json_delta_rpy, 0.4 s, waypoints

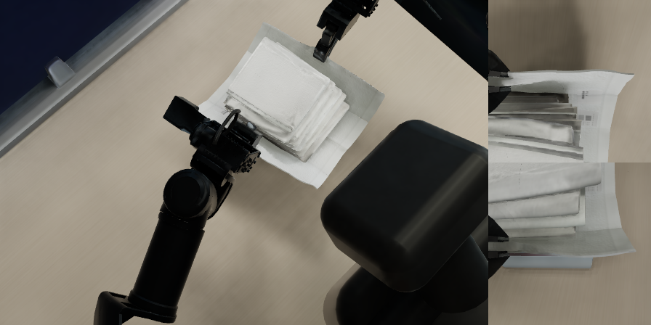R 385 -297 176, -7 39 -92, 16 -90 -40, 9. L 349 -50 182, 7 -38 -92, 17 -90 39, 9. Camera 128 177 1209, 19 -18 -97, -69 -72 0

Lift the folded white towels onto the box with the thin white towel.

{"right": {"position": {"x": 10.0, "y": -16.7, "z": 2.0}, "rotation": {"roll": -0.2, "pitch": 0.0, "yaw": 0.9}, "grip": 0.00}, "left": {"position": {"x": 1.1, "y": -19.9, "z": 0.5}, "rotation": {"roll": 0.0, "pitch": 0.0, "yaw": 0.6}, "grip": 0.00}}
